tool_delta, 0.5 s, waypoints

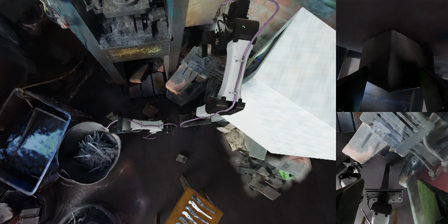R 236 583 392, -6 90 43, 99 2 10, 87. L -105 1262 189, 6 84 55, -96 20 -20, 81. Camera 1323, 4 98 18, 100 -4 0

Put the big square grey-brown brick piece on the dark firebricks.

R419479557504486494500 L476500424491499454497
